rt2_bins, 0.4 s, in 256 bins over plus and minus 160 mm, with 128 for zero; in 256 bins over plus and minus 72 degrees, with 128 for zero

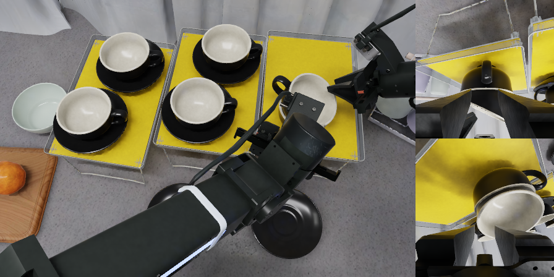R 500 -247 234, 39 65 -66, -70 67 25, 28. L 401 -155 211, 63 -37 -68, 50 87 -1, 34. Camera 149 -9 752, 43 1 -90, -2 -100 -2

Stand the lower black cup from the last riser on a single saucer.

0 128 129 128 128 128 128 173 128 128 128 128 128 128 158
